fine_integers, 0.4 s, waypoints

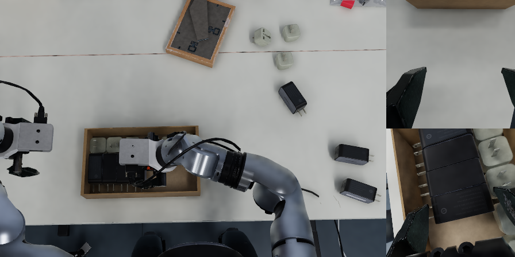R 259 125 48, 0 64 -77, 100 1 0, 73. L 274 318 113, 1 -26 -97, -100 -1 0, 72. Camera 54 11 917, 31 -1 -95, -2 -100 0
25919,12467,4792,-18171,-18271,-6511,7253,27449,31800,11278,20906,-20801,2761,7239

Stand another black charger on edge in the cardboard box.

26414,11417,10488,-18018,-19056,-7012,7200,27454,31804,11277,20912,-20807,2751,7202
